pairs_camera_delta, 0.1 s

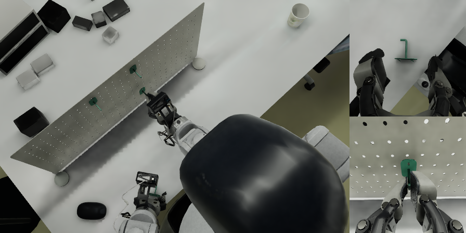R -93 -70 1144, -68 -65 35, 73 -65 21, 3. L -74 273 1157, 12 -26 96, 99 13 -9, 61. Camera 1248, 0 -29 -96

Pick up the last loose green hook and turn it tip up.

R: position x=-4 y=-2 z=+0 rotation rx=-0.1 ry=+0.6 rz=-0.1 grip=-3 | L: position x=-1 y=+3 z=+5 rotation rx=-0.9 ry=-0.9 rz=+1.3 grip=+1
